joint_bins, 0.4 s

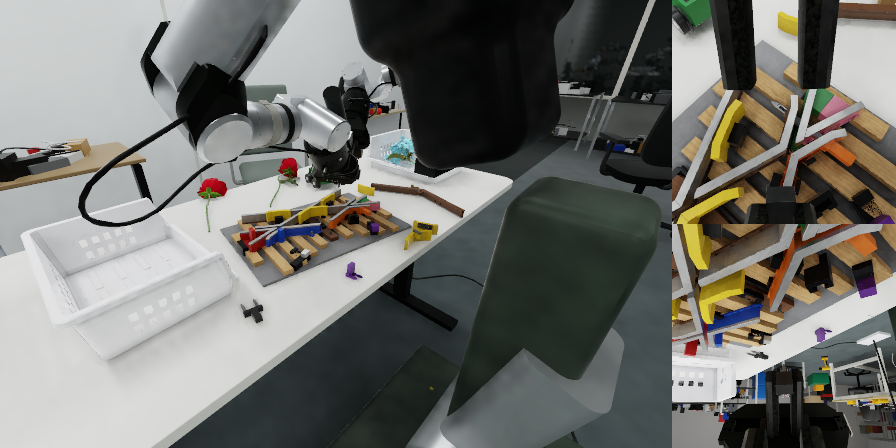R joints -57 -51 51 -73 -111 75 -12, 300 -115 194, -37 62 -70, -86 -51 0, 20. L joints -46 37 -70 -110 13 45 59, 264 -55 148, 33 -59 -74, -87 -50 0, 13. Camera -295 509 447, 62 -62 -48, -70 -71 0

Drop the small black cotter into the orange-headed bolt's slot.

129 130 129 127 129 126 129 54 128 128 128 128 128 128 128 0
